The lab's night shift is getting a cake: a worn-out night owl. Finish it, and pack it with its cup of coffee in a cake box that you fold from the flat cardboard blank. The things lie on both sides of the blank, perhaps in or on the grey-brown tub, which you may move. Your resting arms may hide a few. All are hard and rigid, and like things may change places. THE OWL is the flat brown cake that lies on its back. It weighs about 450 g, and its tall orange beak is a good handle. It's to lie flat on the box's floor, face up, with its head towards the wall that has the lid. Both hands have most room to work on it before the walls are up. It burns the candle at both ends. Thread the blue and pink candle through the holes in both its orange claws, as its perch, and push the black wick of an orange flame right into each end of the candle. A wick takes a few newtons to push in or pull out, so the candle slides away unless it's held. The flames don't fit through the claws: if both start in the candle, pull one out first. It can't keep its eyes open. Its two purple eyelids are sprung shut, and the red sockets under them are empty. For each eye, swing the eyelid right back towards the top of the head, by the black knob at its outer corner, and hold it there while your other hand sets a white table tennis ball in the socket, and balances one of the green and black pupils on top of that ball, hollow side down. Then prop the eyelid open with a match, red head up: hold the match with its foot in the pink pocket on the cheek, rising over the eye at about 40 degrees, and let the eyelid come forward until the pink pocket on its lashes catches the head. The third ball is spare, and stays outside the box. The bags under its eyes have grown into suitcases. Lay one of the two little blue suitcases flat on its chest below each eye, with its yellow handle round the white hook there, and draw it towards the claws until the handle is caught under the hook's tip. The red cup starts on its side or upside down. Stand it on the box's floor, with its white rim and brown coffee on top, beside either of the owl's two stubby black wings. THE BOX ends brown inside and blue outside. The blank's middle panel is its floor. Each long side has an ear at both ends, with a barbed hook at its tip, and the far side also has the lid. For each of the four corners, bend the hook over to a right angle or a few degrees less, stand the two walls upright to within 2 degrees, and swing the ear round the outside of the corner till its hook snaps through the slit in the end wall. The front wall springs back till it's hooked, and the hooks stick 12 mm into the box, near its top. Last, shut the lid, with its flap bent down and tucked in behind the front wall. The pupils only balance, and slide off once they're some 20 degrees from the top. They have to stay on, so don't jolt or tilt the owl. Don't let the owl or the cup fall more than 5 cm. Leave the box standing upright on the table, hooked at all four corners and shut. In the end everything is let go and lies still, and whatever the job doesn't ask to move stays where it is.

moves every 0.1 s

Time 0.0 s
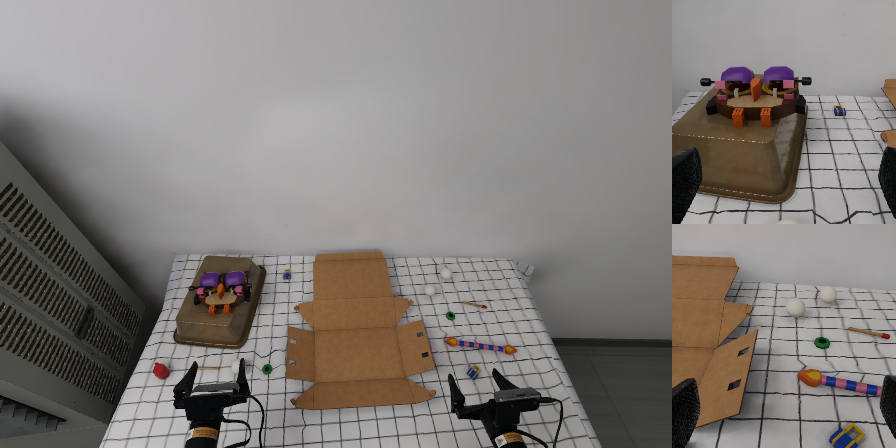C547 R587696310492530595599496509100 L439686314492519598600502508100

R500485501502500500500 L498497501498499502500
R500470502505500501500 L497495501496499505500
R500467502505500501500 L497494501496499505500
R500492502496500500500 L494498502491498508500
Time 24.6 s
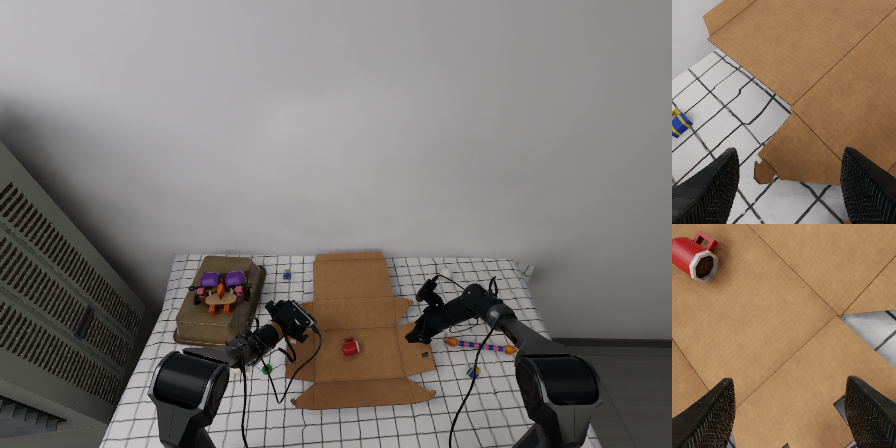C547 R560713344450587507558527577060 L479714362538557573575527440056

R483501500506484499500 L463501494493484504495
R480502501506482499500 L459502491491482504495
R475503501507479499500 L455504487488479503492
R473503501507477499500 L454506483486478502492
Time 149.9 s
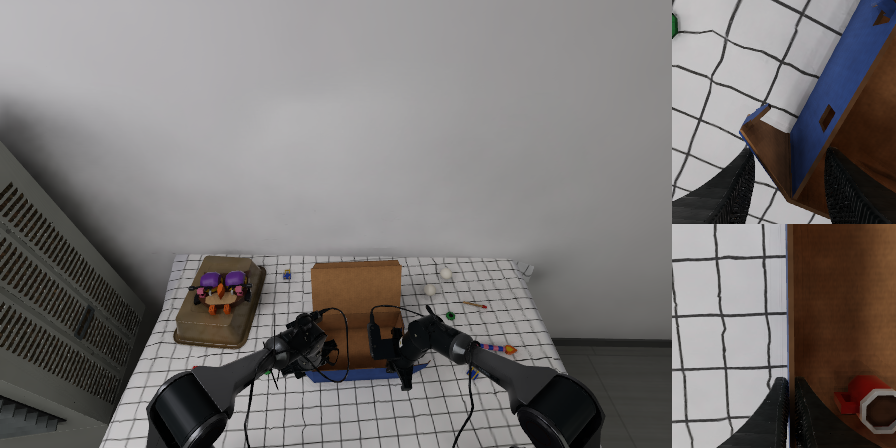C547 R541716319478598500496500600003 L489715321497600506589500545037

R504509496 L501507503500519500500
R504509496 L502506503500519500500
R504509496 L502506503500519500492
R504509496 L502507502500518500493
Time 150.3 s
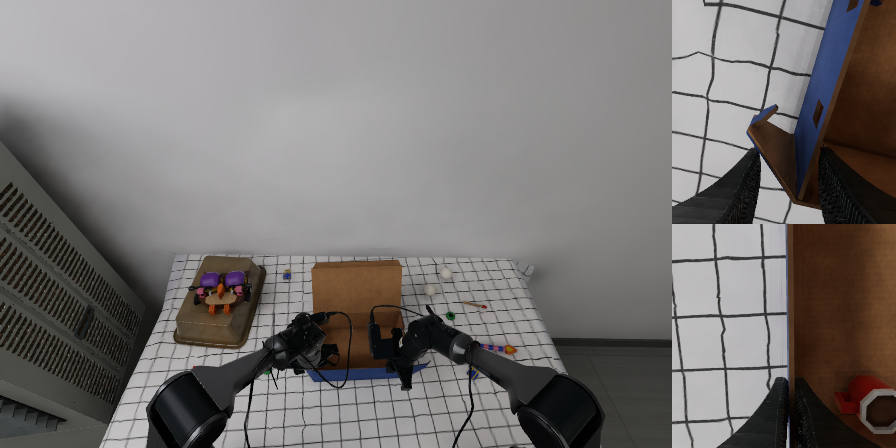C547 R541716319478598500496499600003 L489715321498600507596501526030

R504509496 L504506502500517499490
R504509496 L505506503500517499492
R504509496 L508506503500514499500
R504509496 L510506501500512499500
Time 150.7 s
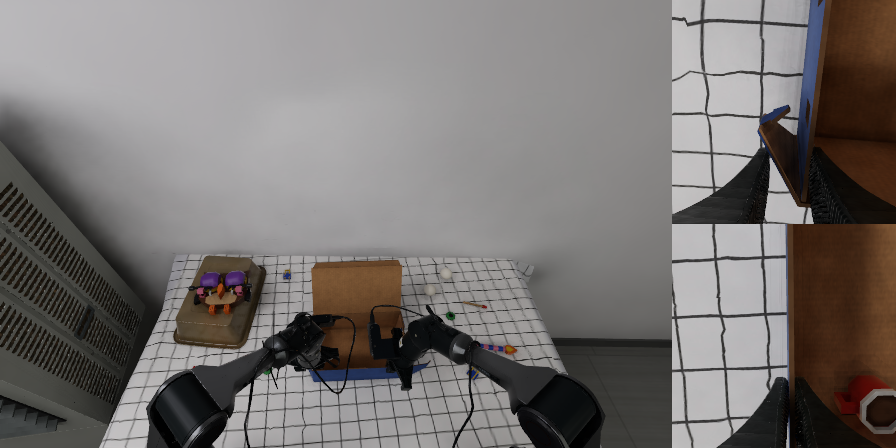C547 R541716319478598500496499600003 L489715321498600507599501510021

R504509496 L509505502500507498500
R504509496 L508504502500504498500
R504509496 L508504502501503498479
R504509496 L508504502501502498479
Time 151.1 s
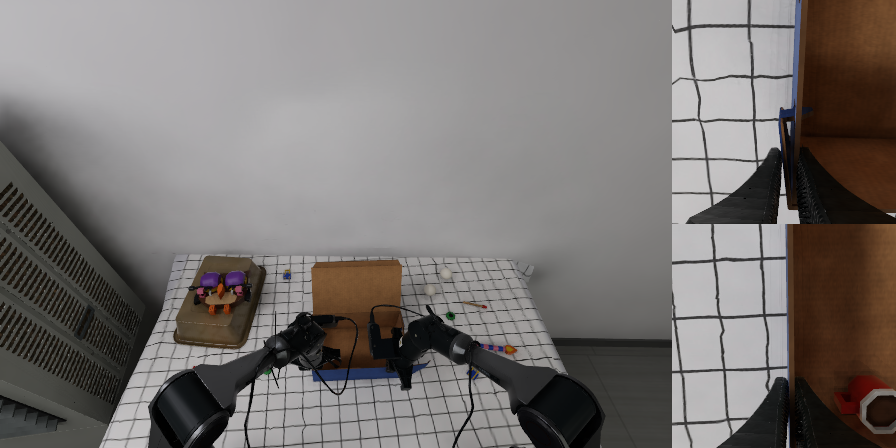C547 R540716319478597500497499600003 L490715322500600507600500505007

R504509496 L504504501500501499492
R504509495 L502504500
R504509495 L502504500
R504509495 L502504500
R504509495 L502504500
R505509495 L502504500
R504509495 L502504500
R504509495 L502503500
R504509495 L502503500
R505509495 L501503500
R504509495 L501503500
R504509495 L502503500
R504509495 L502503500
R504509495 L502503500
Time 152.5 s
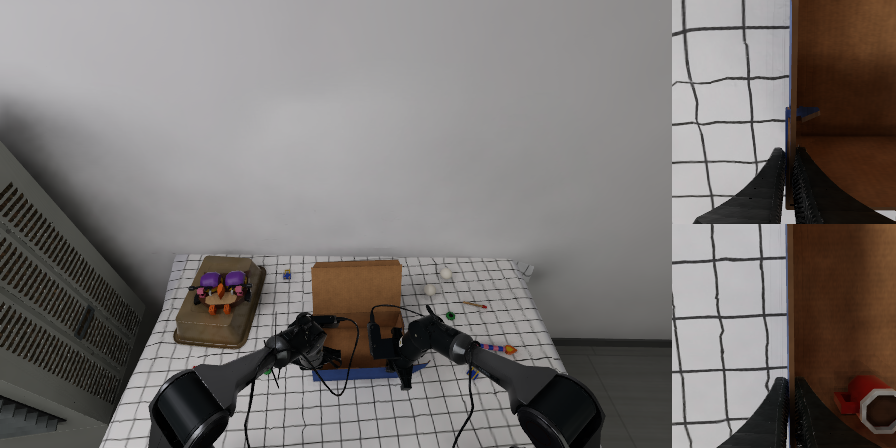C547 R540716319478597500497499600003 L491715322500600508600500504005

R504509495 L500503501500499500518
R504509495 L498503501500499500518
R505509495 L498502501500499500512
R504509495 L496500500
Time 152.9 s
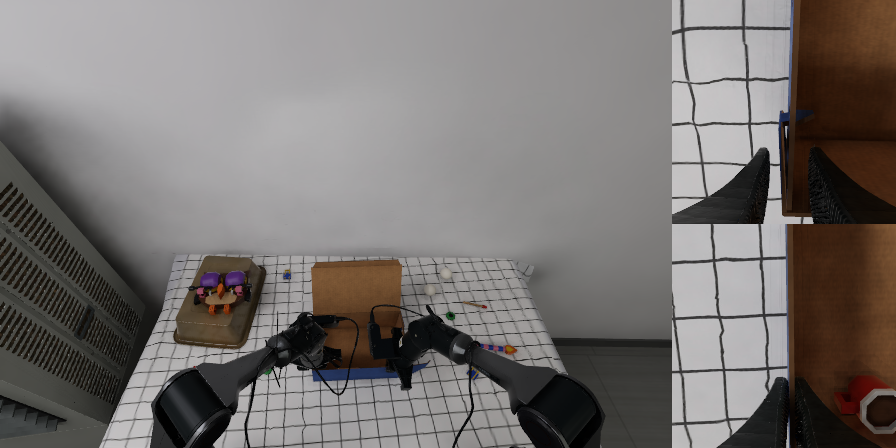C547 R540716319478597500497499600003 L491716322500600508600500506021

R504509495 L496490499
R505509495 L497480499
R504509495 L497472498
R504509495 L497467498
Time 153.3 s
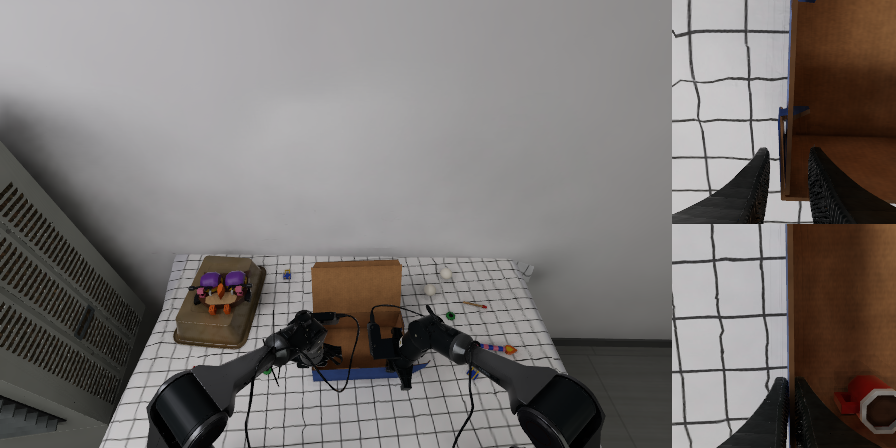C547 R540716319478597500497499600003 L491712323500600508600499507021

R505509495 L497476498
R504509495 L497485498
R504509495 L497492498
R505509495 L497494498
